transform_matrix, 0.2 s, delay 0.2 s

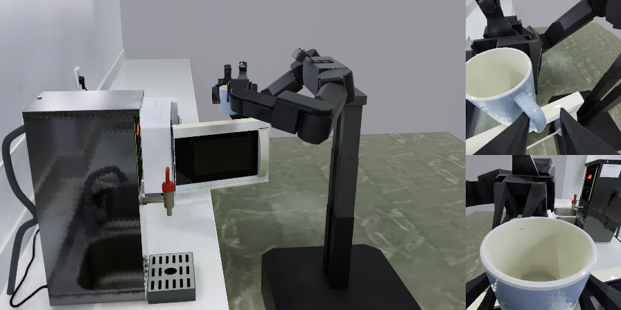R 490 143 347, -3 99 -10, 100 3 -1, 77. L 446 200 367, -18 -89 -42, -98 19 1, 33. Base. Camera 645 1984 808, -8 -94 -34, -100 9 0
right matrix: 0.010 1.000 -0.028 0.490 0.100 0.027 0.995 0.143 0.995 -0.013 -0.100 0.347; gripper: 0.077
left matrix: -0.078 -0.981 -0.179 0.446 -0.417 0.195 -0.888 0.200 0.906 0.006 -0.424 0.367; gripper: 0.033
base: 0.000 0.000 0.000

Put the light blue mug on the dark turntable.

right matrix: 0.007 1.000 -0.030 0.488 0.098 0.030 0.995 0.143 0.995 -0.010 -0.098 0.348; gripper: 0.037
left matrix: -0.078 -0.981 -0.179 0.446 -0.417 0.195 -0.888 0.199 0.906 0.006 -0.424 0.367; gripper: 0.038
base: 0.000 0.000 -0.001
